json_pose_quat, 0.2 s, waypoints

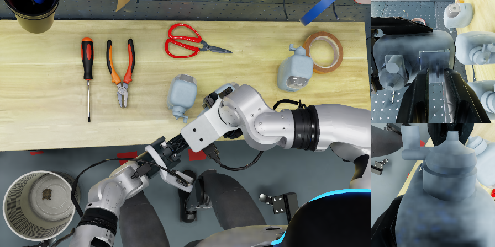R 231 7 153, -1 0 -100, 81 59 -1, 60. L 207 45 140, 58 -82 -2, -1 1 -100, 15. Camera 148 202 876, 10 -18 -98, 0 -98 18
{"right": {"position": [0.231, 0.007, 0.153], "rotation": [0.003, -0.453, -0.891, 0.003], "gripper": 0.060}, "left": {"position": [0.207, 0.045, 0.140], "rotation": [0.212, -0.218, 0.680, -0.667], "gripper": 0.015}}

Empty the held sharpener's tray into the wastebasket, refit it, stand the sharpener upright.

{"right": {"position": [0.232, 0.008, 0.154], "rotation": [0.004, -0.448, -0.894, 0.002], "gripper": 0.020}, "left": {"rotation": [0.211, -0.217, 0.681, -0.667], "gripper": 0.000}}
